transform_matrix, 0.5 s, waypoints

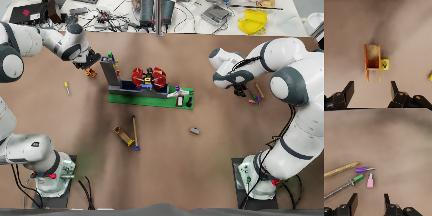R 427 -510 93, -21 -67 -71, -96 28 3, 46. L 604 460 97, 17 19 -97, -75 67 0, 66. Camera -186 -5 1092, 45 -1 -90, 1 -100 2
right matrix: -0.177 -0.961 -0.214 0.427 -0.685 0.276 -0.674 -0.510 0.707 0.027 -0.707 0.093; gripper: 0.046
left matrix: -0.643 -0.746 0.171 0.604 -0.721 0.666 0.193 0.460 -0.258 0.001 -0.966 0.097; gripper: 0.066

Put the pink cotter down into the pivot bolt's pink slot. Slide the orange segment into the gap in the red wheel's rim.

right matrix: -0.198 -0.960 -0.199 0.426 -0.677 0.281 -0.680 -0.520 0.709 0.000 -0.706 0.083
left matrix: -0.643 -0.746 0.171 0.604 -0.721 0.665 0.193 0.459 -0.258 0.001 -0.966 0.097
